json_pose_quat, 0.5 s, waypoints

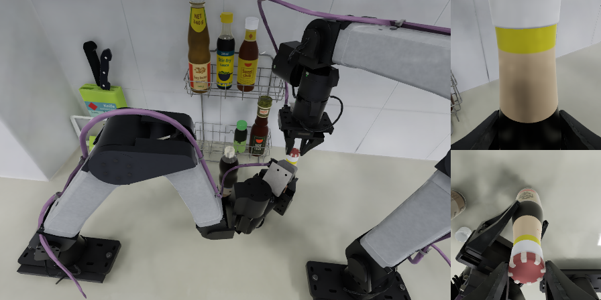R 217 -170 200, -2 -1 -100, 1 -100 1, 27. L 219 -173 101, 79 -61 -7, -61 -79 -1, 43. Camera -170 -30 548, 72 4 -69, 9 -100 4
{"right": {"position": [0.217, -0.170, 0.200], "rotation": [0.007, 1.000, 0.005, -0.008], "gripper": 0.027}, "left": {"position": [0.219, -0.173, 0.101], "rotation": [0.214, 0.690, -0.239, 0.648], "gripper": 0.043}}

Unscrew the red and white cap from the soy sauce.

{"right": {"position": [0.219, -0.170, 0.202], "rotation": [0.005, 0.870, 0.492, -0.007], "gripper": 0.010}, "left": {"rotation": [0.211, 0.691, -0.244, 0.646], "gripper": 0.025}}
